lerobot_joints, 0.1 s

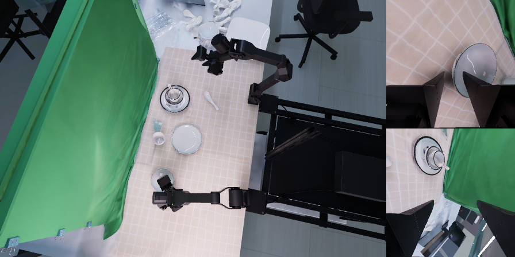R joints -1 71 81 -49 0 -104, 353 -305 315, 78 -2 -62, 61 24 76, 85. L joints 11 106 69 -34 13 -32, 401 334 44, 35 -17 -92, 58 -73 36, 35. Camera 258 353 1322, 5 -29 -96, -98 -19 0
{"right_j1.pos": -0.9, "right_j2.pos": 71.2, "right_j3.pos": 81.3, "right_j4.pos": -48.8, "right_j5.pos": 0.5, "right_j6.pos": -104.2, "right_grip.pos": 99, "left_j1.pos": 10.5, "left_j2.pos": 105.8, "left_j3.pos": 69.2, "left_j4.pos": -34.3, "left_j5.pos": 13.1, "left_j6.pos": -31.8, "left_grip.pos": 41}

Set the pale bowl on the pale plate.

{"right_j1.pos": -0.9, "right_j2.pos": 71.2, "right_j3.pos": 81.3, "right_j4.pos": -48.8, "right_j5.pos": 0.5, "right_j6.pos": -104.2, "right_grip.pos": 100, "left_j1.pos": 10.2, "left_j2.pos": 106.6, "left_j3.pos": 68.9, "left_j4.pos": -33.2, "left_j5.pos": 13.0, "left_j6.pos": -32.2, "left_grip.pos": 42}
